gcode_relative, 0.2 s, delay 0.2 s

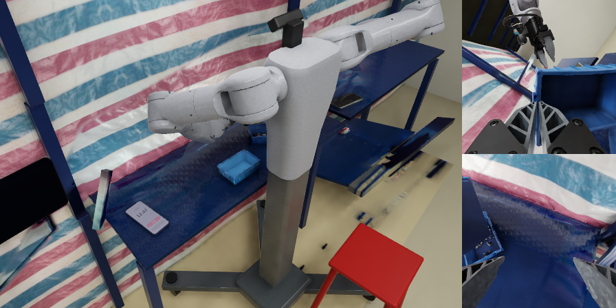R 257 -400 200, 53 23 -82, 39 -92 -1, 82. L 309 -165 192, 1 -100 8, -57 -8 -82, 2. Camera -531 789 968, 55 -53 -64, -70 -71 0

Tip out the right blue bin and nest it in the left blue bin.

T2 G91 G1 X-11.6 Y11.2 Z10.2 A11.3 B-3.7 C-0.9 S0.0
